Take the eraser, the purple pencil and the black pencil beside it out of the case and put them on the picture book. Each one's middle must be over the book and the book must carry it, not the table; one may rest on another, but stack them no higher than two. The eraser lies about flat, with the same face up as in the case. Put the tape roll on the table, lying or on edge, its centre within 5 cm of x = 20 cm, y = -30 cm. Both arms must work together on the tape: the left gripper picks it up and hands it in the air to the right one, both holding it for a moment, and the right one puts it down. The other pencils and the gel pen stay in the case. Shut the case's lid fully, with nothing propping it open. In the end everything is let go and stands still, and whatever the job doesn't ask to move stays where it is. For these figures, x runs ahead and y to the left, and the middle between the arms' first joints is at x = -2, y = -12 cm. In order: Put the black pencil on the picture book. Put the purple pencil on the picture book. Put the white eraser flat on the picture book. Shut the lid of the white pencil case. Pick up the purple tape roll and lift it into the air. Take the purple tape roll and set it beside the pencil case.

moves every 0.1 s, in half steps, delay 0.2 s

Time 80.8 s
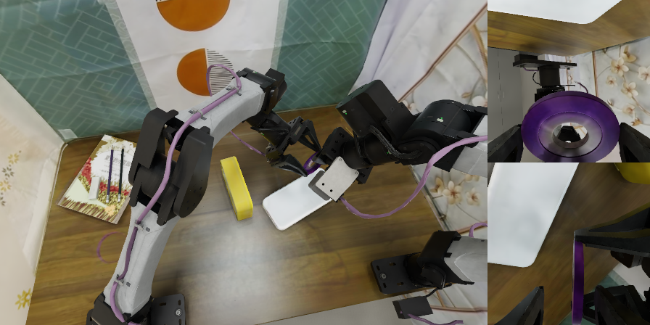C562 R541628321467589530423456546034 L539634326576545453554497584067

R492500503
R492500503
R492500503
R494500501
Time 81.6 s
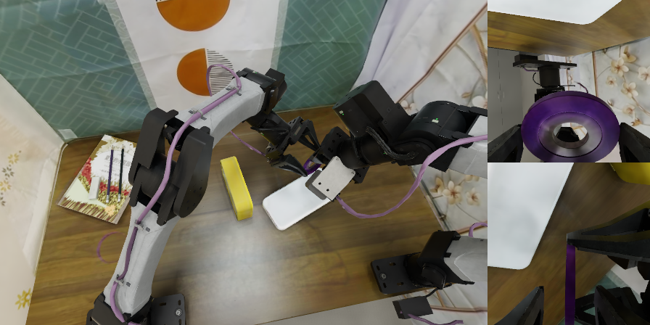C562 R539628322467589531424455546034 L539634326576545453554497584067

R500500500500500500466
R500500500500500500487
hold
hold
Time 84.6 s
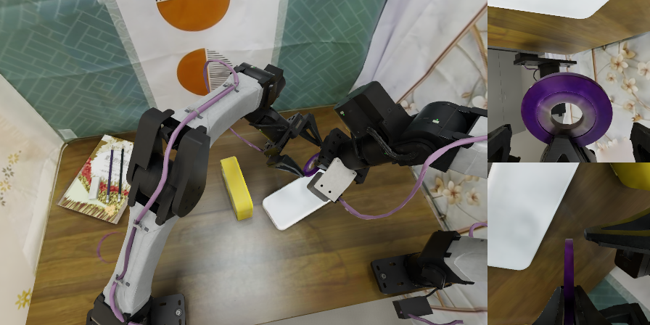C562 R540628320466589530421456543005 L536629328576545454554493584086

R542482486481530489495 L460514511487502506500
R546508486476536485495 L469530504483502508500
R554534487471540480495 L482540498483502508500
R554544487469542478495 L488540496485502508500
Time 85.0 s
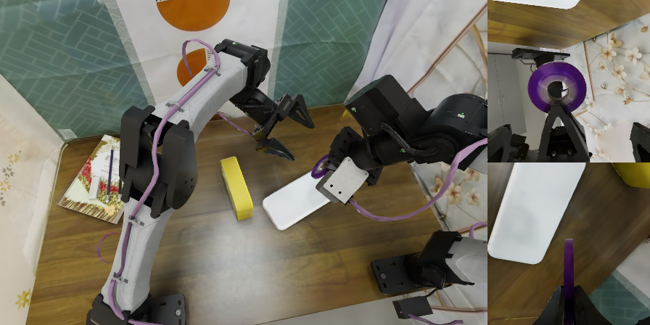C562 R545625317471592526424461552005 L530622332578545456553489584086

R552546487469544476495 L492538497487502506500
R553548483471544476495 L496540499487500506500
R557550480471546474495 L496542501487500506500
R560552478472546472495 L495542503487500506500
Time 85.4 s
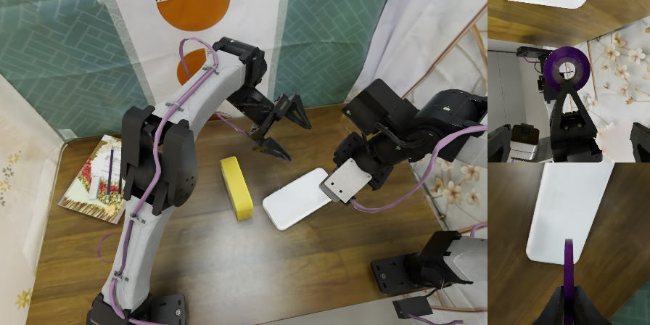C562 R551631315484597515431478569005 L529622331577545455554490583086

R547538484479534477495 L496538501489500507500
R534538489484526482495 L498522502494500503500
R527540492490520486495
R523544493492518487495 L498496500
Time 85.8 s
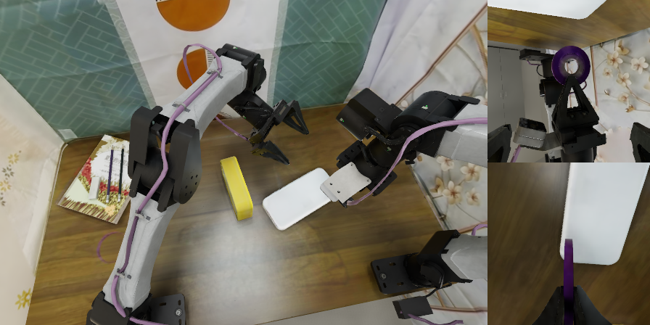C562 R557637313494600506440492580005 L529628332576545452555496584086

R518540499493516489495
R511532506497514492495
R509522507501512494495
R507520507501510494495
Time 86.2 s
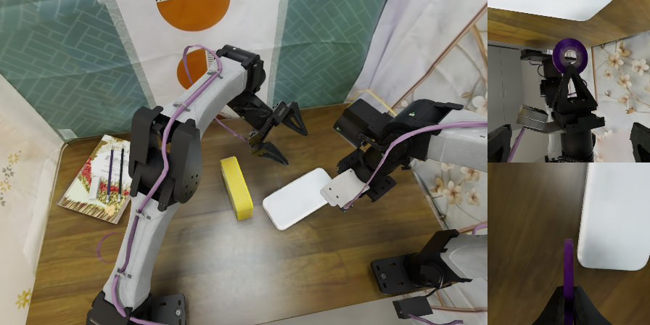C562 R559643311499600501444498583005 L529627331576545452555497584086

R507520507501510494495
R507522507501508494495
R507524505501508494495
R507522505501508494495
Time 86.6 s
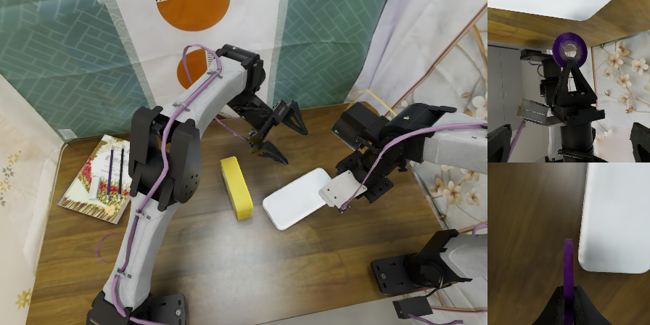C562 R559645311499600501445498583005 L529627332576545452555497584086

R507516507501508494495
R507510507501508494495
R507508507501508494495
R507508505501508494495
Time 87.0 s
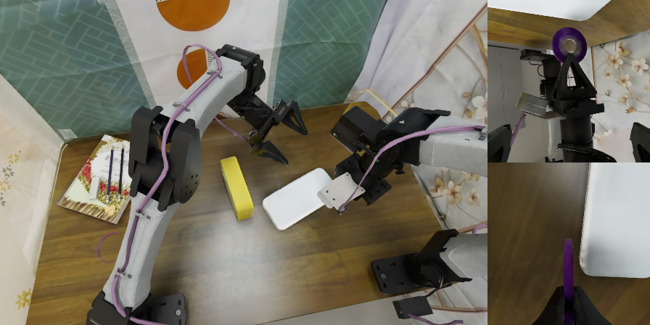C562 R559647311499600501445498583005 L529627332576545452555496584086

R507508505501508494495
R508506503501506496495
R506504503
R504502501
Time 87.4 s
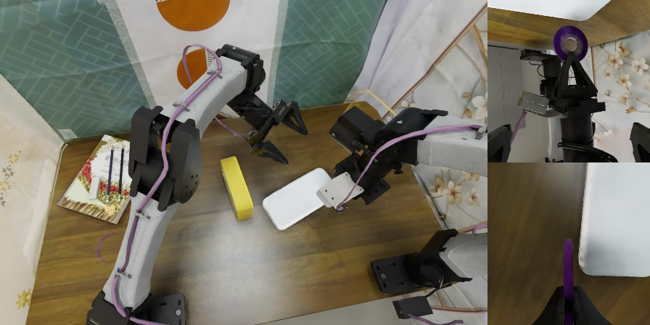C562 R560648312500600502447499585005 L529627332576545452555496584086

hold
hold
hold
hold
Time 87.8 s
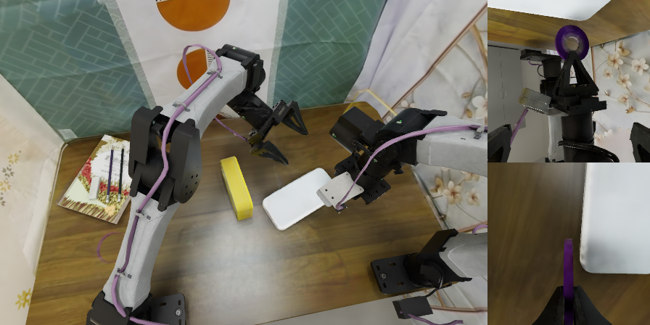C562 R560648312501600502448499585005 L529627332576545452555496584086

R500506498
R500512498
R500514498
R498514500
R498514502
R498514502
R498516502
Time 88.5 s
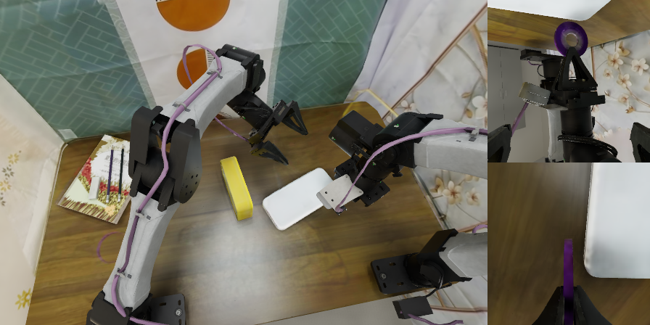C562 R561651311502600501448500585005 L529627332576545452555496584086

R496516501
R496512501
R495510503
R495508503
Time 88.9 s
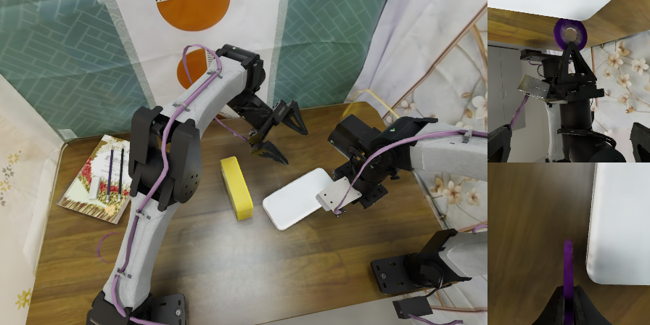C562 R561653311502600501448500585005 L529627332576545452555496584086

R496510501
R496510501
R498512500
R500500500
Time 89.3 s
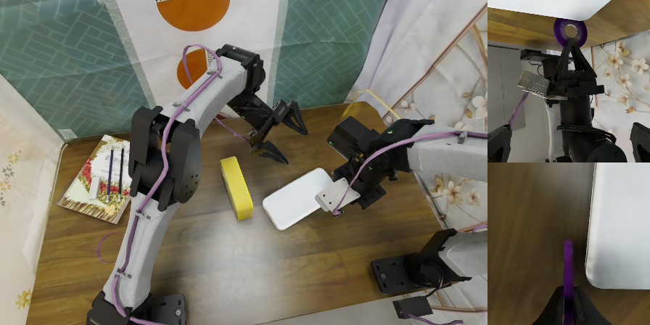C562 R561654311501600502448499585005 L529627332576545452555496584086

hold
R500498500
R500496500
R500494500
R500492500
R500492500
R500492500500500500514
R500492500500500500506
R500492500500500500522
R500492500500500500514
R500474500500500500517
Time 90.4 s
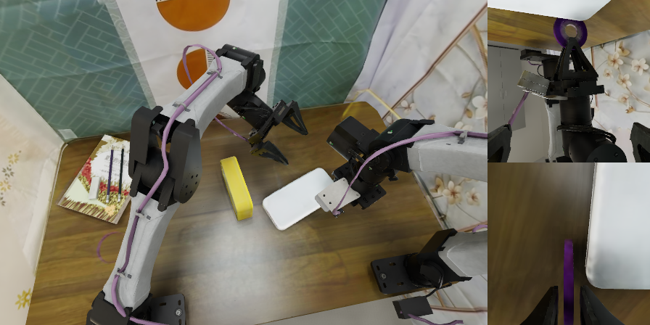C562 R561654311502600501448500585018 L529627332576545452555496584086

R498454502502500500508
R495428503502500502512
R498414502502500502508
R503422494498500500524
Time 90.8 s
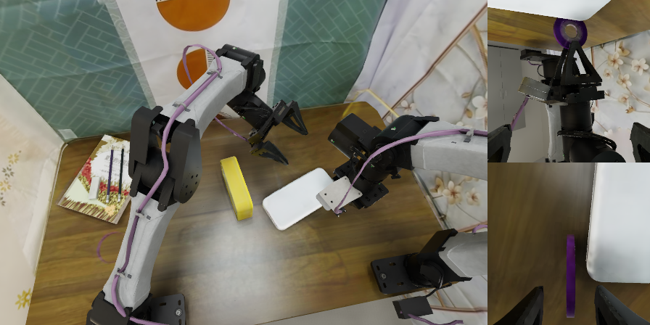C562 R560649312501600502448499585038 L529627332576545452555496584086

R508436489496500497520
R510450487495500495528
R508456489495500495518
R505462493496500497519
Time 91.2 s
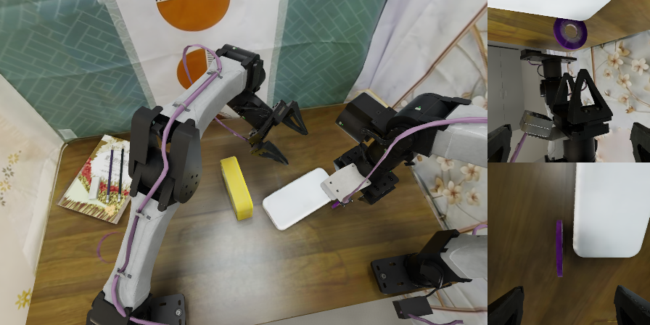C562 R560638312500600503448497585070 L529627332576545452555496584086

R505470495498500498510
R505482495498500498505
R503488496
R500492498
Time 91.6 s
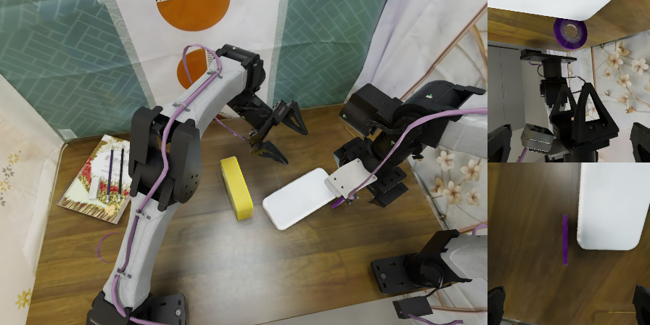C562 R561633311502600502448500585088 L529627332576545452555496584086

R498492500
R498492502
R495492503
R495494503
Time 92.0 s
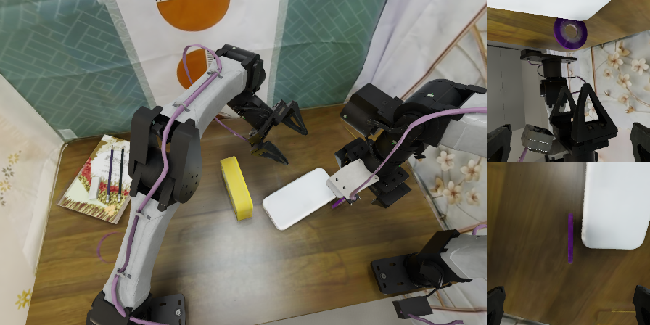C562 R561633311502600501448501585088 L529627332576545452555496584086

R498496502
hold
hold
hold
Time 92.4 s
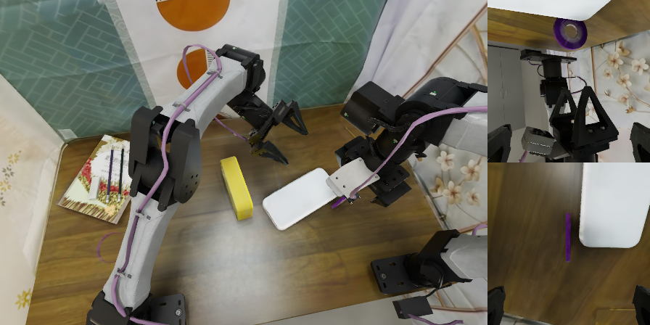C562 R561632311502600502448500585088 L529627332576545452555496584086

hold
hold
hold
hold
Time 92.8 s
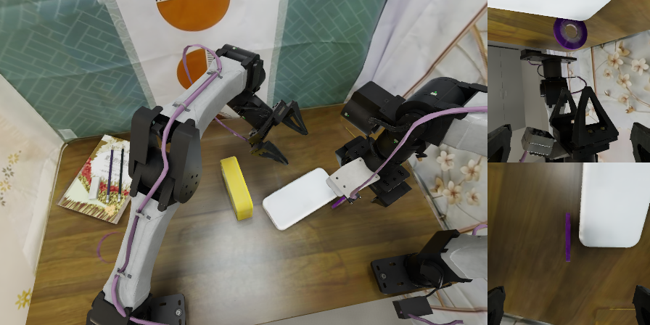C562 R561632311502600502448499586088 L529627332576545452555496584086

hold
hold
hold
hold
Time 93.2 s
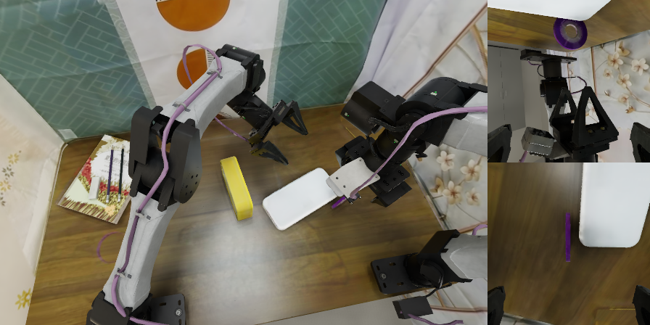C562 R561632311502600502448499586088 L529627332576545452555496584086

hold
hold
hold
hold
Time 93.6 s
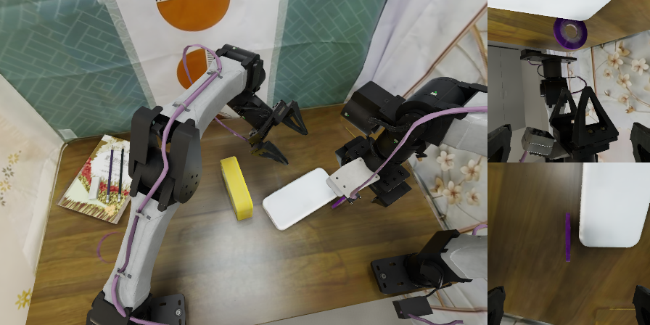C562 R561632311502600502448499586088 L529627332576545452555496584086

done
